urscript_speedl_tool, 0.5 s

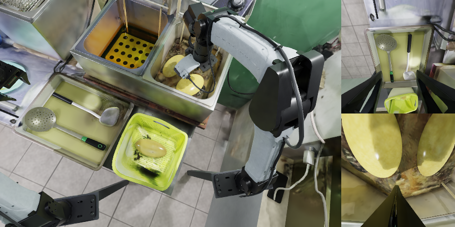R 147 545 378, 12 98 18, -64 -6 77, 0. L -494 556 258, -3 100 0, 42 1 91, 68. Camera 801, 7 95 31, 100 -7 0

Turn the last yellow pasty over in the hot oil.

speedl(in_tool([0.000, 0.001, -0.002, 0.01, 0.00, 0.00]), a=5) # right
rq_move(255) # right
speedl(in_tool([0.000, 0.000, 0.000, 0.00, 0.00, 0.00]), a=5) # left
rq_move(77) # left
